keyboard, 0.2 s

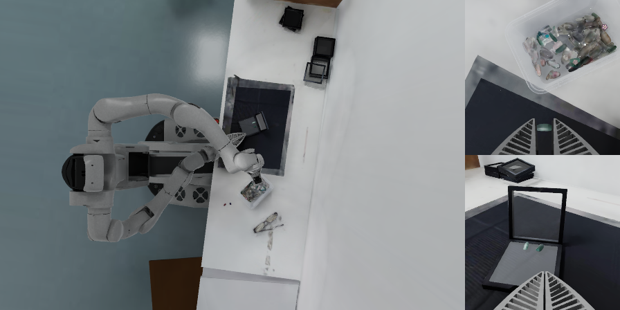R 58 1979 43, 76 50 42, 48 0 -88, 0. L 113 1916 -107, 12 99 -11, -94 8 -34, 17. Camera 2003, 0 100 -3, 100 0 0

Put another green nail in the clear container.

L> a1 s19 l1 x3
